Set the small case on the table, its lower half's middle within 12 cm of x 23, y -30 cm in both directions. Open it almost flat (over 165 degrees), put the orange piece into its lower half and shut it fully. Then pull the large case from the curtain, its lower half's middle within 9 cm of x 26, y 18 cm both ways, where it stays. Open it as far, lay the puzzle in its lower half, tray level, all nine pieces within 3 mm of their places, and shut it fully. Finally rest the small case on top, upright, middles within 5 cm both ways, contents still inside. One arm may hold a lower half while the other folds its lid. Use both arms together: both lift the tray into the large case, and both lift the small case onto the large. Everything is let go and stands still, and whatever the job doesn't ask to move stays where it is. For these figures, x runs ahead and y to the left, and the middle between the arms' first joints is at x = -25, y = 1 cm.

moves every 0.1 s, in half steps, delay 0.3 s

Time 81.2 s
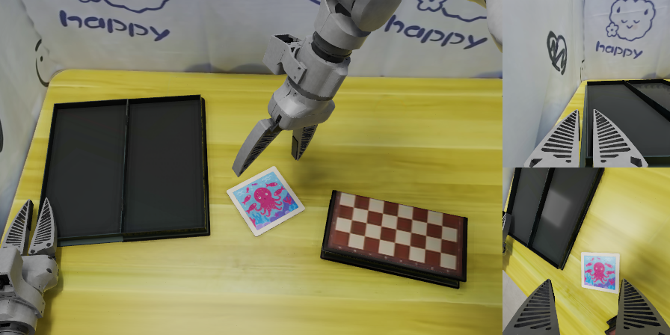C561 R500690363468592476578539549118e562575319 L398709354491522597600505508022e404643203

L502486506500500498500
L503472512500502496500
L511456518498502492500
L523448519496504490500
Re494486500 L544462510493502488506
Re494484500 L558482501489500486506
R496496502 L572498495487500485507
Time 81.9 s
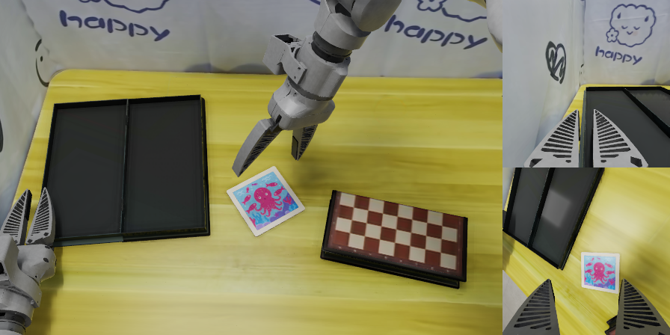C561 R500690363468592476578539549118e562575319 L399702357493523597600501507023e403642201

L574500491487500487500
L576502489485500487505
L576502491485500487500
L576500493487500485505
L576500493487500485500
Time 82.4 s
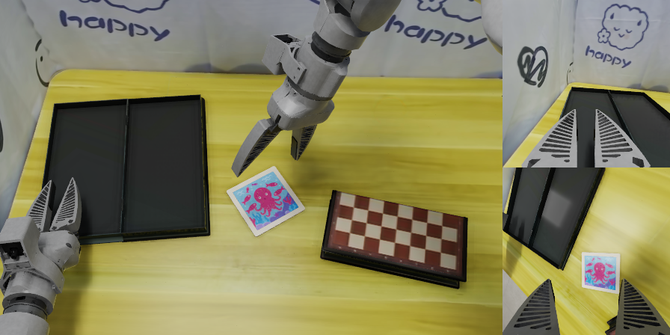C561 R500690363468592476578540549118e561574319 L413698357496532595599492507030e405640198

Re492488500 L576500493487500487505
Re492486500 L576498495487500487500
R496496502 L578496495487500485500
L578496495487500485500
L578496495487500487505
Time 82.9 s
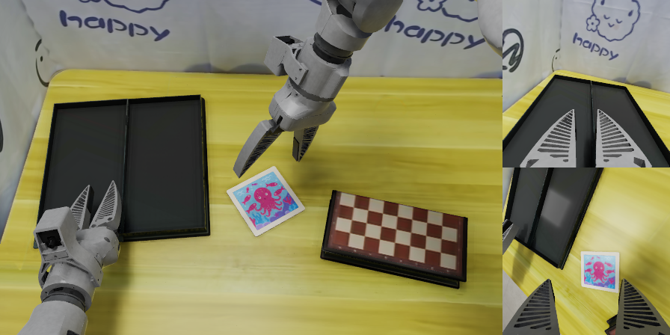C561 R501690363468592476578540548118e561573319 L431698356499543590598482509036e411643198

L576496495487500487505
L576494497487500487506
L578494497487500485500e537522524
L578494497487500485505e539522524
L578494497487500487500
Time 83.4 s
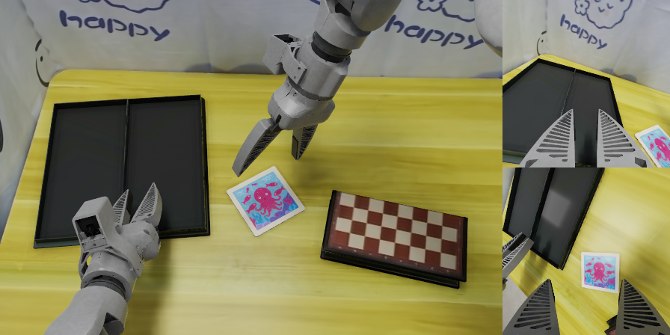C561 R500690363469592476578539549118e560572319 L449698354504553585595473513040e420647201

L580494496489500486505
Re492490500 L580492496489500484500
Re492490500 L548496498492502490500e519512521
R496506504 L548500500494502492500
R498508502e496504500 L532500501e497508518
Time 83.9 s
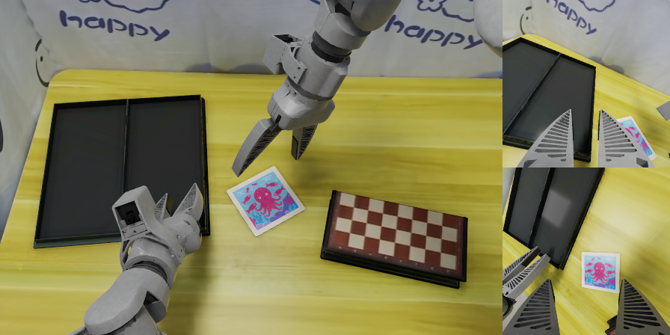C561 R500690363468592476578540548118e560572319 L467697353509561579592464517046e430652206

R500516500 L550504500496502494500
R502512502e496506500 L534502501e497508520
R500530504 L548508506498500496500
R502526504e492518502 L532508505e495508522
R506520498e496510502 L516504503e481508519
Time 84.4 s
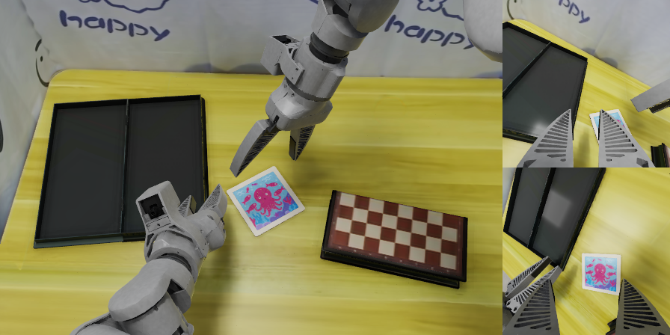C561 R499691363468592476578540549118e559572319 L477697352513564576590460518047e433654211

R504528504 L526508507
R504528504 L532510505
R504518500e494510500 L516504503e500504510
R504526502 L520508505
R502524504e492516500 L522508503e499504514
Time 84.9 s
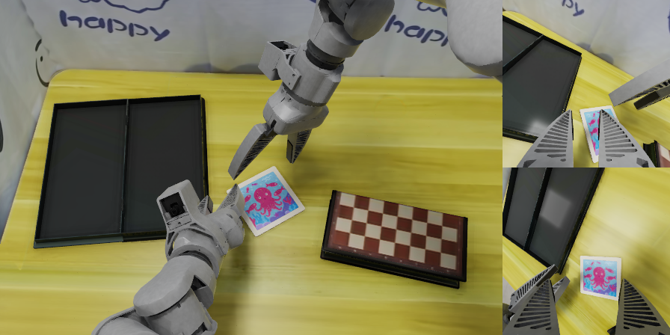C561 R498695364468592476578540548118e557576319 L484699353514565575589459519047e432656216

R502532502 L526514505
R504522502e494516500 L518508505e497504514
R504528502 L522510503
R504520504 L516506503
R504514500e496506500 L510504502e500502506
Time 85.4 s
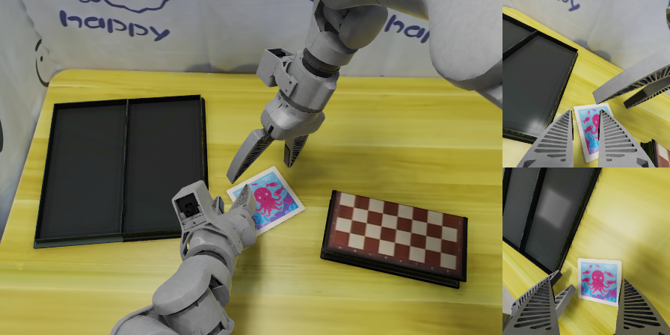C561 R498700365468592476578540548118e555580320 L488701354513564575589459519047e433657218

R506516500 L508506502e506500502
R502522502 L512512501
R502524500 L514514499
R504518498e498510500 L508508500e494502506
R506514500 L508506502
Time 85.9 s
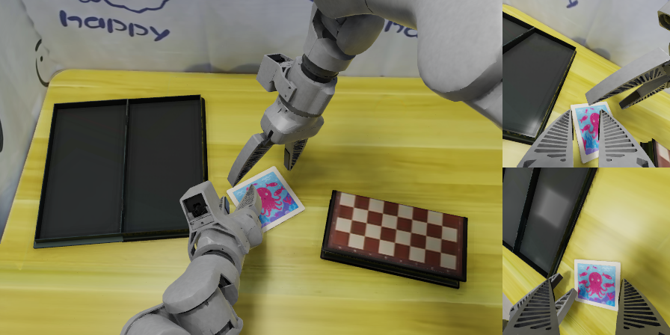C561 R498703365468592476578540548118e554583320 L491703355513565575589459519047e433658220

R506514502 L510508502
R506516502 L512508499
R506516500 L508508500e508498496
R506516500 L506508500
R508516500 L502512496
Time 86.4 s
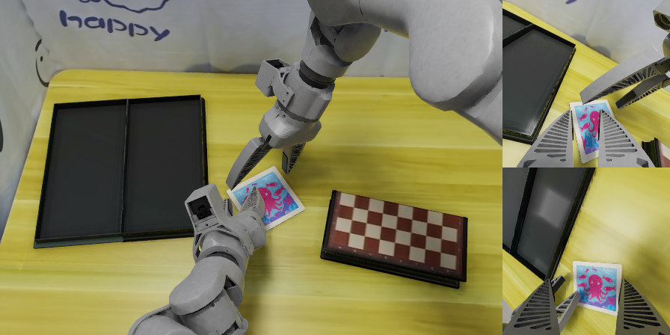C561 R497706365468592476578540548118e553586320 L492705355513565575589460519047e433658221

R508512500 L500508496
R508508502 L500504498
R506506502
R506506500
R508504500
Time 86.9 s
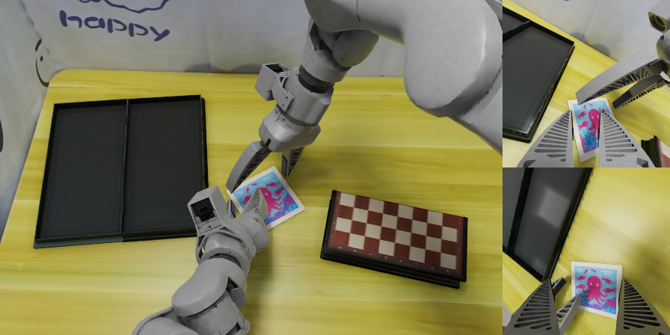C561 R497709365467592476578540548118e553588320 L493707355514564575589459519047e434658220

R506504500
hold
hold
hold
hold
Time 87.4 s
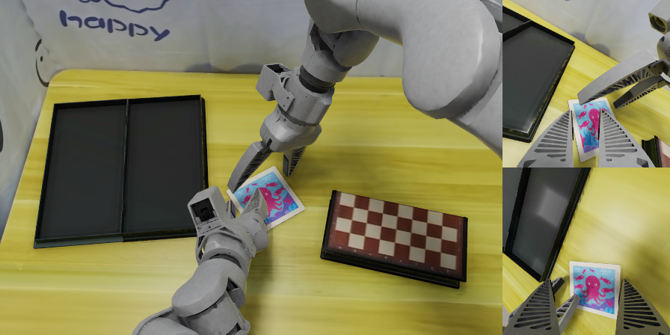C561 R498709365468592476578540548118e552588320 L493707355514564575589459519047e434658220

hold
R502506498 L500506500
R502510498 L500510500
R502514496 L500512500
R502516496 L500514500
R504512498 L498510500
R506508496 L498506498
